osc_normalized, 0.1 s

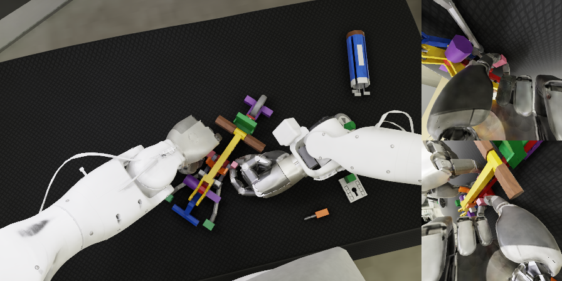R 395 -33 53, 57 65 -51, 70 -70 -10, 9, tips -38 -88 191, -37 -104 192, -20 -77 100, 0 -78 94, 18 -84 82. L 454 22 24, 10 -13 -99, 72 -68 16, 15, tips -41 84 191, -41 109 192, -22 77 101, -3 78 96, 16 84 85. Camera 239 62 940, 25 -6 -97, -24 -97 0

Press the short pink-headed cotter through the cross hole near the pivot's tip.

[-0.003, -0.001, -0.004, 0.000, 0.000, 0.000, 1.00, 0.000, 0.000, 0.000, 0.000, 0.000, 0.000, 0.000, 0.000, 0.000, 0.000, 0.000, 0.000, 0.000, 0.000, 0.000, 0.000, 0.000, 0.000, 0.000, 0.000, 0.000, 1.00, 0.000, 0.000, 0.000, 0.000, 0.000, 0.000, 0.000, 0.000, 0.000, 0.000, 0.000, 0.000, 0.000, 0.000, 0.000]
